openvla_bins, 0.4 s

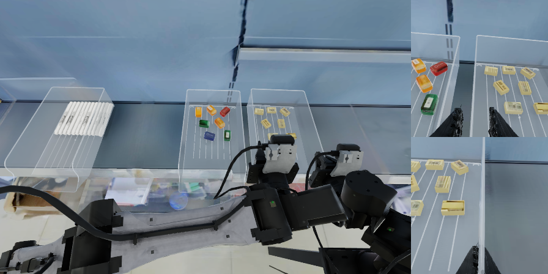R 329 56 538, 3 -61 79, 100 2 -2, 4. L 148 23 466, 5 -71 70, 100 -1 -8, 23. Camera 567, 0 -48 -87

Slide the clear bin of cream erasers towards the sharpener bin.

128 128 128 128 127 128 6 128 128 129 128 128 128 62
